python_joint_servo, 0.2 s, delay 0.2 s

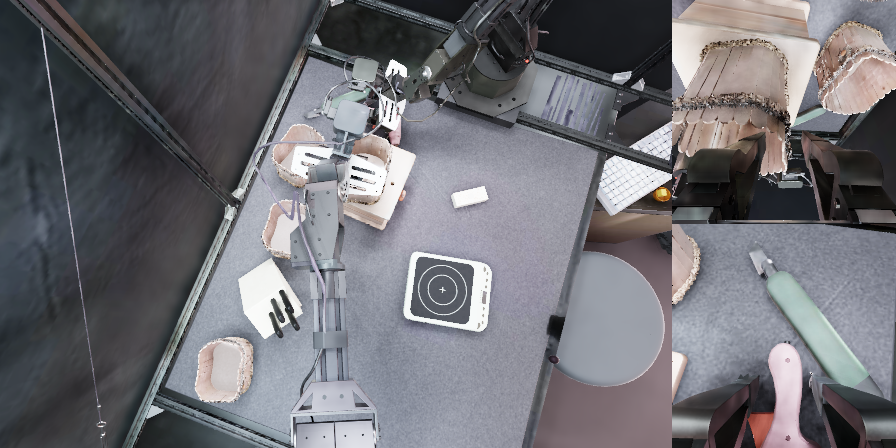R joints -39 -4 64 -84 18 121, 233 -306 19, 51 10 -85, 17 -98 -1, 41. L joints 23 33 -31 -13 55 23, 219 -117 188, 5 -56 -82, 100 9 0, 33. Camera 135 148 914, 7 -20 -98, -94 -35 0
right.servo_j([-0.689, -0.078, 1.125, -1.469, 0.319, 2.107])
right.gripper.move(0.041)
left.servo_j([0.399, 0.571, -0.534, -0.225, 0.967, 0.404])
left.gripper.move(0.033)

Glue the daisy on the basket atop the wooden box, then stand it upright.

right.servo_j([-0.683, -0.073, 1.140, -1.500, 0.318, 2.116])
left.servo_j([0.399, 0.571, -0.531, -0.226, 0.965, 0.405])
left.gripper.move(0.000)
